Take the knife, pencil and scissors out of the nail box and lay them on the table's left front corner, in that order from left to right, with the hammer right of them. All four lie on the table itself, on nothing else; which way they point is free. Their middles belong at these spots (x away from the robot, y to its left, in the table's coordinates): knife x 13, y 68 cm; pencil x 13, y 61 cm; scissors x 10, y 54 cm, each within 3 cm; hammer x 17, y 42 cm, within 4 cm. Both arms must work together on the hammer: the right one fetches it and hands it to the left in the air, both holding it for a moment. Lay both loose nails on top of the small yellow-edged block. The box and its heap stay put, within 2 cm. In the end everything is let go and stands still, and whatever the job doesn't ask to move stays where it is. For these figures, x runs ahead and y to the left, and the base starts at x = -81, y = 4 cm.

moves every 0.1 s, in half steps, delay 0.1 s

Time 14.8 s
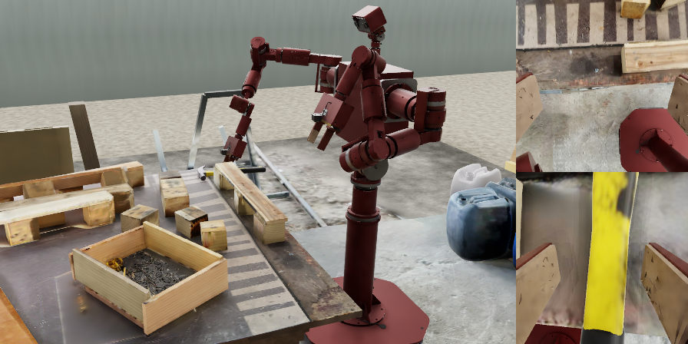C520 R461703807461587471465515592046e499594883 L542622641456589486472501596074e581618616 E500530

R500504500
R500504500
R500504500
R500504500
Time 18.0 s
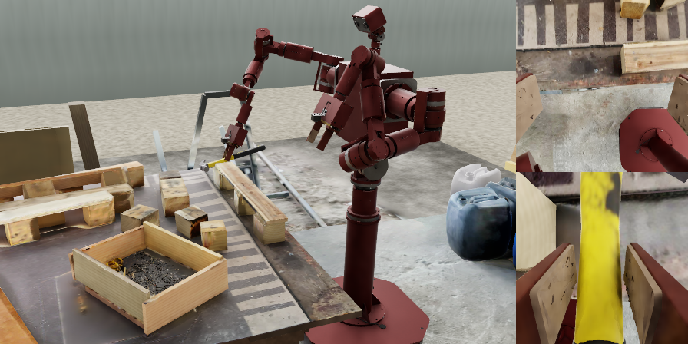C520 R462685807462588471465515593026e503583887 L541622642456589486472501596074e581618616 E500530

R498416499
R496412499
R498448499
R498484499
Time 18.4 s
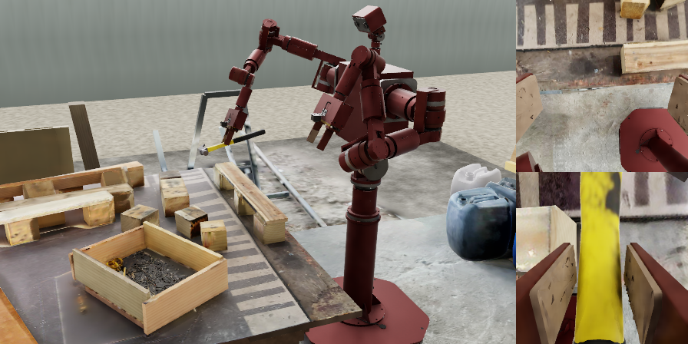C520 R462670807462588471465515592026e507576890 L541622642456589487472501596074e581618616 E500530

hold
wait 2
R499498497e500500500
R494498492501496503490e497500495
R488496484503490505490e495502488
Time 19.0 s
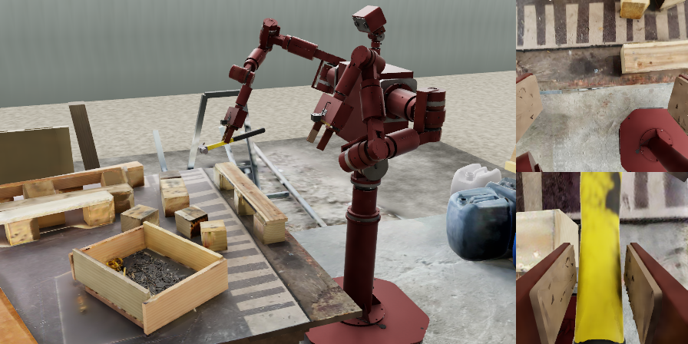C520 R462670807462588471464515592026e507576890 L541622642456589487472501596074e581618616 E500530

R484492476505486506490e491502481
R480490469506484506490e489504474
R477490461508480509490e487506469
R475490454510476509490e486508464
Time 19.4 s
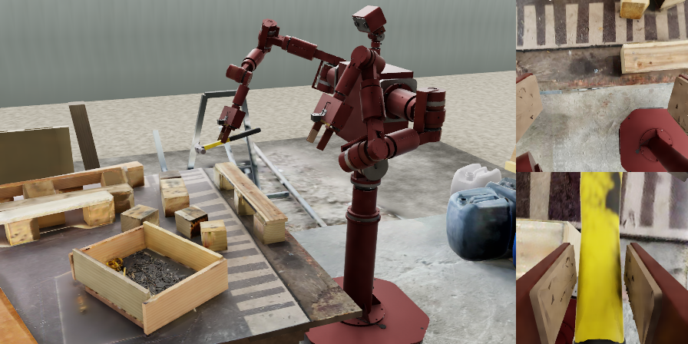C520 R457668801461587470452508587026e505577885 L541622642456589487472501596074e581618616 E500530

R476488449510476509490e485510460
R477486440509472511490e485510453
R478488437509468511490e486512452
R480488431512468510490e485514447
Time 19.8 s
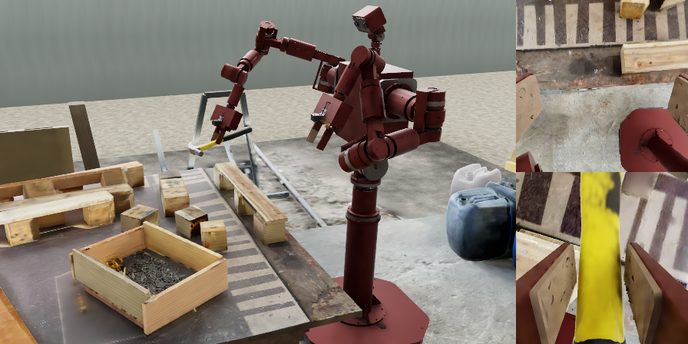C520 R452665789460586468434497575026e502579876 L541622642456589487472501596074e581618617 E500530

R483488428512468510490e486516443
R487488427510466509490e488516444
R491490422510464509490e491518443
R495492421510464509490e492520439
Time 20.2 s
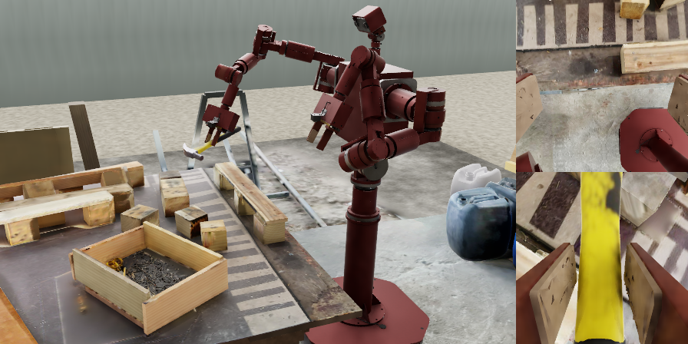C520 R448663774462586466417485553026e500582864 L541622642456589487472501596074e580618617 E500530

R500492420508464509490e496522440
R504494421508464509490e498524441
R510496421506464506490e500524439
R515500427506466506490e503522442
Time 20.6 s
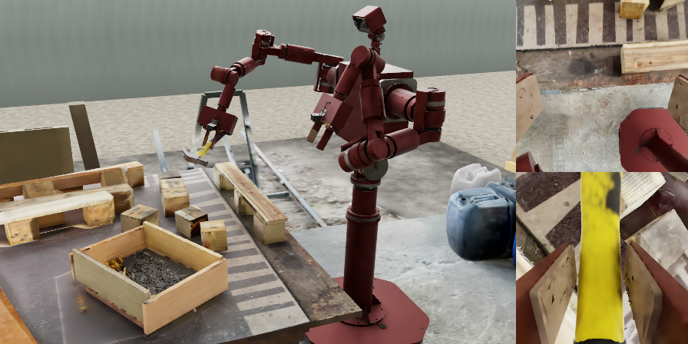C520 R449661757467586461407476526026e499587851 L541622642456589487472501596074e580618617 E500530

R518500428505468506490e505522445
R519502433505468506490e506524447
R522504438503470505490e507522450
R524504445501472503490e509520457
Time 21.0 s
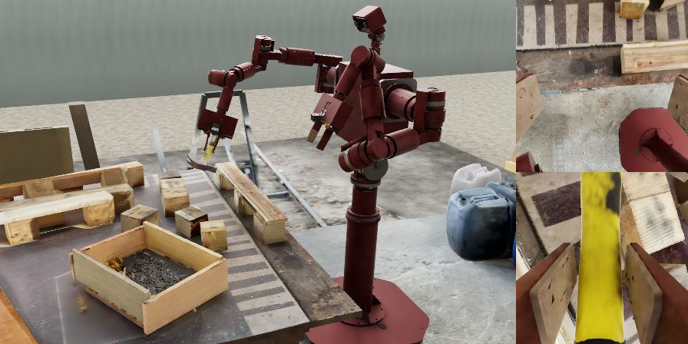C520 R452662743473586457405470501026e500592840 L541622642456589487472501596074e581618617 E500530

R522504448501474503490e509520457
R523506455501476503490e510518461
R521506459501478503490e511516466
R519506466500484500490e509512471
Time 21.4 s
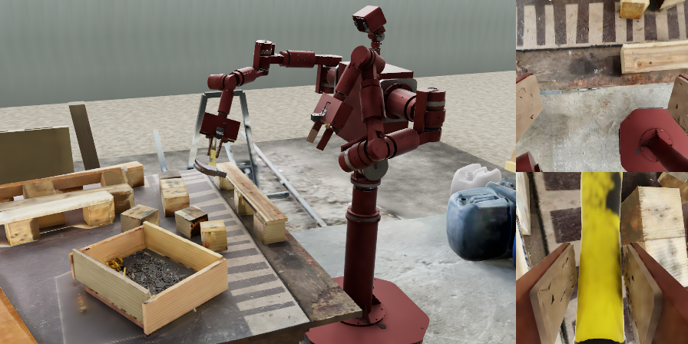C520 R456663734479586454407468482026e502595832 L541622642456589487472501596074e581618617 E500530

R517504474500488500490e507510479
R512502481500490500490e505508485
R508502488e502504492
R503502497e501500498
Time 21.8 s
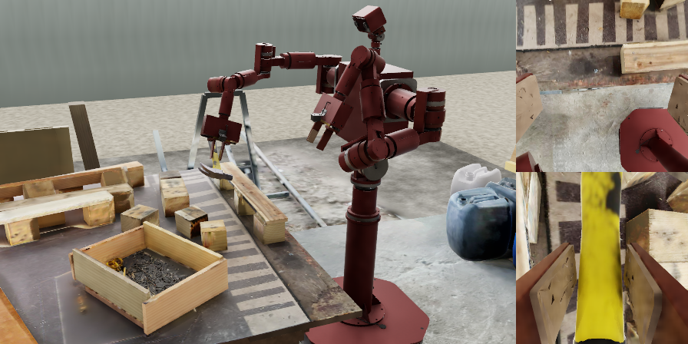C520 R459663730482586452409468476026e503597828 L541622642456589487472501596074e581618617 E500530

hold
hold
hold
hold
